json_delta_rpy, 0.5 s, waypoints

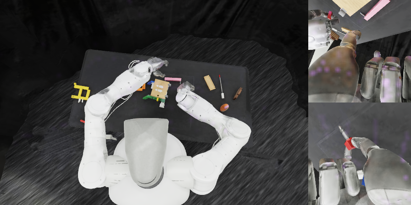R 481 -234 71, 7 -49 -87, -99 -13 -1, 8, tips -39 -87 193, -39 -101 194, -24 -78 98, -3 -82 92, 18 -87 80. L 605 -74 173, 6 -40 -91, 97 -19 15, 54, tips -50 63 200, -50 128 200, -25 75 101, -5 78 96, 15 80 86. Camera 42 -27 1288, 30 1 -96, 2 -100 -1

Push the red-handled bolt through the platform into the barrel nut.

{"right": {"position": {"x": -1.9, "y": 15.0, "z": 22.3}, "rotation": {"roll": 5.2, "pitch": 1.2, "yaw": 0.8}, "grip": 0.00, "thumb": {"thumb_x": -0.1, "thumb_y": 0.1, "thumb_z": 0.1}, "ring": {"ring_x": 0.0, "ring_y": -0.1, "ring_z": -0.1}}, "left": {"position": {"x": -6.5, "y": 20.2, "z": 21.6}, "rotation": {"roll": 0.5, "pitch": 1.9, "yaw": -0.7}, "grip": 0.55, "index": {"index_x": 0.1, "index_y": -0.2, "index_z": 0.0}, "little": {"little_x": -0.1, "little_y": 0.1, "little_z": -0.1}}}
